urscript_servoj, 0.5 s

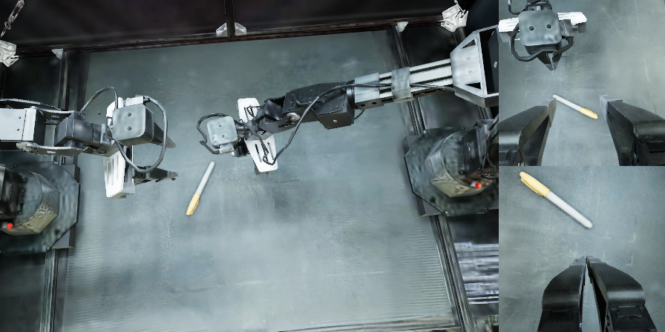R joints -10 12 19 12 27 -30, 65 15 95, 0 52 -85, 98 18 10, 0. L joints -1 -30 39 2 35 -3, 3 124 248, 1 -71 -70, -100 -1 0, 47. Camera -235 3 863, 33 -2 -94, -9 -100 -1
servoj([-0.1809, 0.2120, 0.3350, 0.2067, 0.4694, -0.5306]) # right
rq_move(255) # right
servoj([-0.0090, -0.5193, 0.6793, 0.0376, 0.6075, -0.0533]) # left
rq_move(65) # left

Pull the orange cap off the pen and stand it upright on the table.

servoj([-0.1872, 0.3035, 0.1705, 0.2947, 0.6378, -0.7868]) # right
rq_move(142) # right
servoj([-0.0099, -0.6066, 0.6860, 0.0332, 0.6877, -0.0504]) # left
rq_move(68) # left
